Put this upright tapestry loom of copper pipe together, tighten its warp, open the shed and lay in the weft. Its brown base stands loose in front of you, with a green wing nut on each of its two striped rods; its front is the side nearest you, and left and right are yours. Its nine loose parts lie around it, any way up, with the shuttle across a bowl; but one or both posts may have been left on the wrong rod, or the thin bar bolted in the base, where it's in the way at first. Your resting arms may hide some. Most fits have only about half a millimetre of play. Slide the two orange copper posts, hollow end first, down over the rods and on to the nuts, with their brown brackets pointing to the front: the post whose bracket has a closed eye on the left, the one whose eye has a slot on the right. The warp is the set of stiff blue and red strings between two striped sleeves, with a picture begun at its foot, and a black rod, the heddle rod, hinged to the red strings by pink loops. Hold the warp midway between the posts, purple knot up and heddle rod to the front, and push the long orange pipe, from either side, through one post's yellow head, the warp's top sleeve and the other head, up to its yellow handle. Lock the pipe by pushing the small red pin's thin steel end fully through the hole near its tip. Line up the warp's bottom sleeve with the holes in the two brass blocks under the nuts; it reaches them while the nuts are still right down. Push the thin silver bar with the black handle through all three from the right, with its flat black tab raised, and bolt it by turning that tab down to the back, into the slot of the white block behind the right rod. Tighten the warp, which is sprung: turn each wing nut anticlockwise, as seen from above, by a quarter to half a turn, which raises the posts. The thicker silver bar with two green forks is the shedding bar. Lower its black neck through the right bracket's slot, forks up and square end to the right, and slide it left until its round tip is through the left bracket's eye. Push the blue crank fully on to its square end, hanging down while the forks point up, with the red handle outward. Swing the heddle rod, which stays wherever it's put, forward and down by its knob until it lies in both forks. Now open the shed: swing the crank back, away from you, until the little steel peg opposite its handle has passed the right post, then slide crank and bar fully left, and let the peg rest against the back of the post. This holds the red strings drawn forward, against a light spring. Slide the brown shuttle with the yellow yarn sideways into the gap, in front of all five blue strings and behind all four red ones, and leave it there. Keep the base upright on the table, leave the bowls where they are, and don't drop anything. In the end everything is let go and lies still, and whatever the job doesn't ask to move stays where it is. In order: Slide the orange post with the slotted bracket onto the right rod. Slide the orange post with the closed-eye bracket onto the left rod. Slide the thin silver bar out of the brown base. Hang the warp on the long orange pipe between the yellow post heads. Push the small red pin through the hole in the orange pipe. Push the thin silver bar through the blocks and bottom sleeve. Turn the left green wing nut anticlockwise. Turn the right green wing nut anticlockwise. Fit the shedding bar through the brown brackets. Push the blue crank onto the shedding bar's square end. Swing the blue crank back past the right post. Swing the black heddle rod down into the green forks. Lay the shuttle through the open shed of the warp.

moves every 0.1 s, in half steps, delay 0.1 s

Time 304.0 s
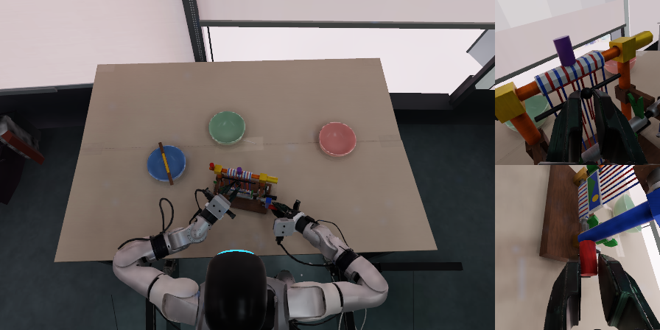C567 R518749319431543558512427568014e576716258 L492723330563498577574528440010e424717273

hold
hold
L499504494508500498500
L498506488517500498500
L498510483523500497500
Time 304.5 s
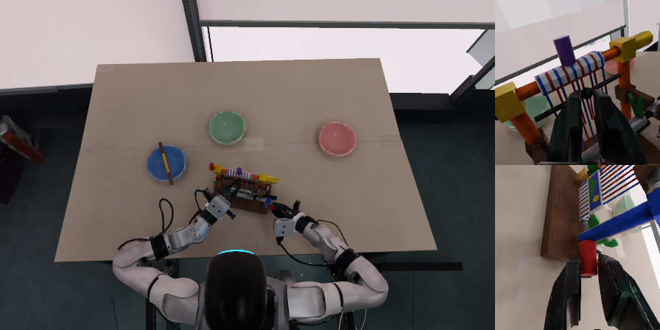C567 R517749318430543558511427568014e576716258 L492723329564495577575529440010e424717272

L498512483525500496500
L499516485525500496500
L499520485523500497500
L497524486522500500500
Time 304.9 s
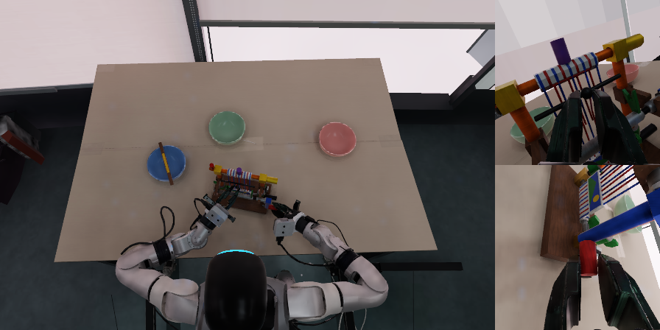C567 R517749318430543557511427568014e576716258 L492723327563481575576535445010e425722270

L497526486522502500500
L498532488522500500500
L498534488521500501500
L499536489517500502500
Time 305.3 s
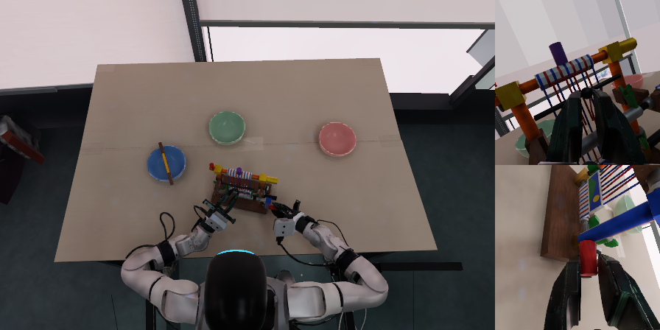C567 R517749318430543557511427568014e576716258 L491725325562466571577540451010e427727269

L498538492515500503500
L500536496511500503500
L500536496511498503500
L500536496511498503500
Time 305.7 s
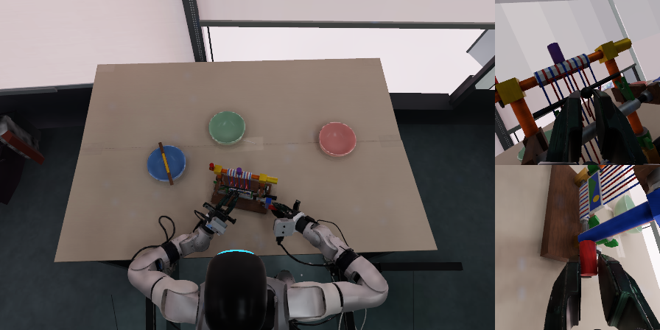C567 R517749318430543557511427568014e576716258 L491727324561457566578544456010e430731269

L500534496510498502500
L501526497
L501520497
L501516497
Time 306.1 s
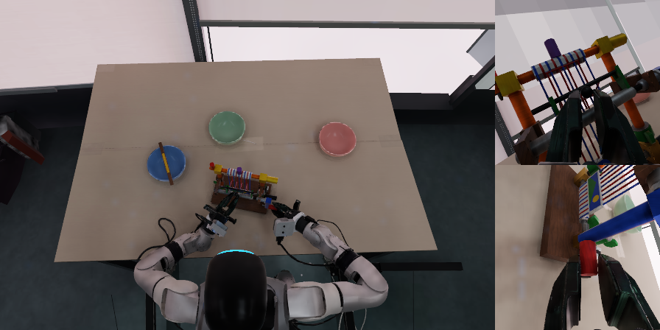C567 R517749319430543558511427568014e576716258 L491730323561452563579546459010e433734269

L501516497
L502514499
L502512499
L502508499
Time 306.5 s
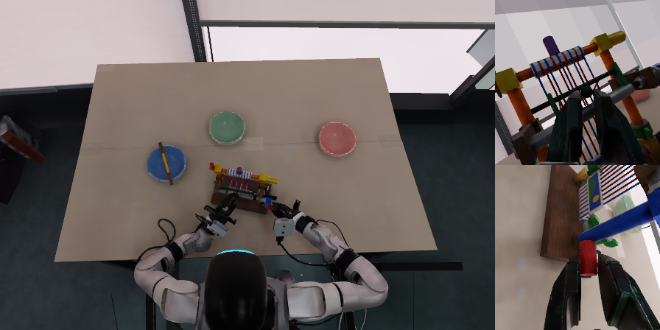C567 R517749318430543557511427568014e576716258 L491731323561453564579546459010e433734269

L502506499
hold
hold
hold
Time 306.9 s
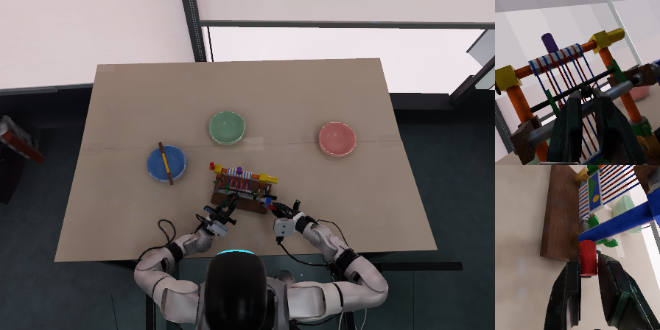C567 R517749319430543558511427568014e576716258 L491732323561454564579547459010e433735269

hold
L502500499500502500512
L502500499500502500512
L499496498502502499507
L496492502
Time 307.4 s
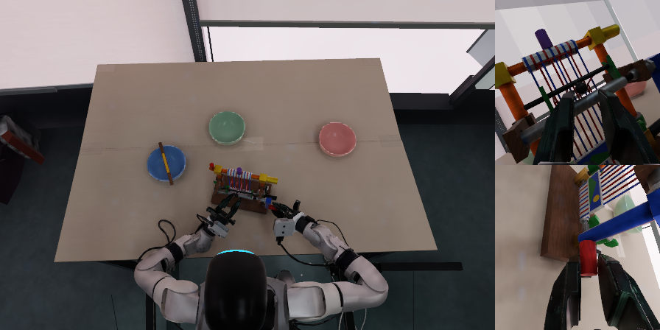C567 R517749318430543557511427568014e576716258 L492733323563456564577548458020e433735269

L496492502
L496492502
L489498492
L479506481
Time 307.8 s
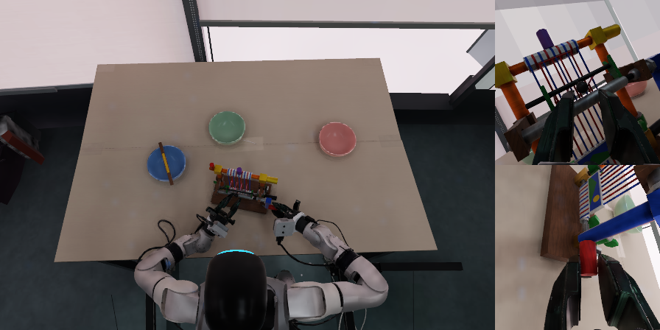C567 R517749318430543557511427568014e576716258 L491733323562455564577548458020e433735269

L475514473
L475516473
L475516473502500499500
L475516473
